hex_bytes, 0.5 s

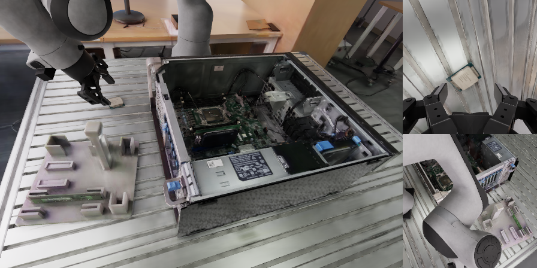R -234 417 516, 32 89 32, -4 -32 95, 68. Camera 466, 9 74 66, 99 -12 0

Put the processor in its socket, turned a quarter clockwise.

7FB7D887C97FB14342334
